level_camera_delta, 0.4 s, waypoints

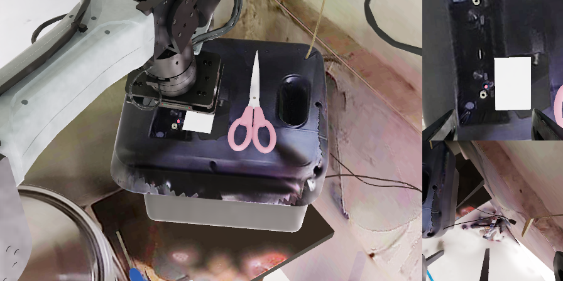R 282 429 393, -1 87 50, 100 1 0, 98. L -35 569 468, 6 94 33, 98 0 -18, 60. Camera 822, 1 82 58, 100 -1 0

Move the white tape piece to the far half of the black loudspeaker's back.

L525519513503499500499
